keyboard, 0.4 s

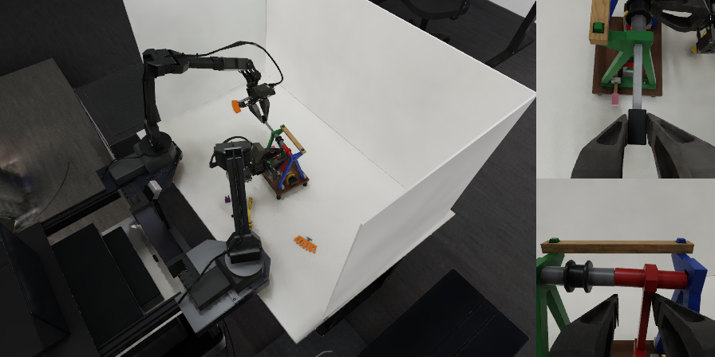R 57 1045 860, 85 -1 52, 52 0 -85, 29. L -19 1010 1013, 31 81 -50, -86 1 -52, 15. Camera 1231, 0 81 58, 100 0 0

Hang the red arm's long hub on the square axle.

R> a20 r1 s11 L> d1 s1 x15
